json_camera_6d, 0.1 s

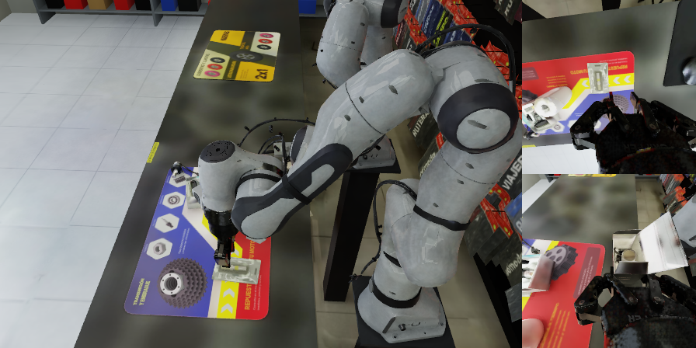R 108 17 1342, -5 5 100, 100 -6 5, 57. L -82 206 997, 0 74 68, -15 67 -73, 44. Camera 993, 0 -74 -68
{"right": {"position": [0.108, 0.017, 1.342], "rotation": [-0.058, -0.997, 0.042, 0.997, -0.056, 0.051], "gripper": 0.057}, "left": {"position": [-0.082, 0.206, 0.997], "rotation": [0.988, 0.100, -0.114, -0.151, 0.669, -0.728], "gripper": 0.044}}

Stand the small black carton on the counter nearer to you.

{"right": {"position": [0.108, 0.017, 1.342], "rotation": [-0.058, -0.997, 0.042, 0.997, -0.056, 0.051], "gripper": 0.024}, "left": {"position": [-0.082, 0.207, 0.997], "rotation": [0.988, 0.099, -0.114, -0.151, 0.669, -0.728], "gripper": 0.044}}
